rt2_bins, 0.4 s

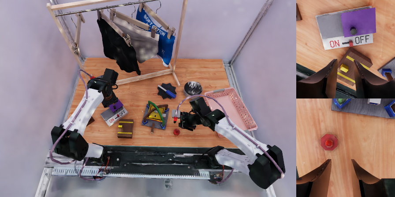R 182 -140 96, 16 58 -80, 99 -9 14, 30. L 266 265 173, 36 23 -91, 54 -84 0, 26. Camera -165 40 956, 51 2 -86, 2 -100 -1

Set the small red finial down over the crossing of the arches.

0 121 130 121 116 140 124 167 128 128 128 128 128 128 179
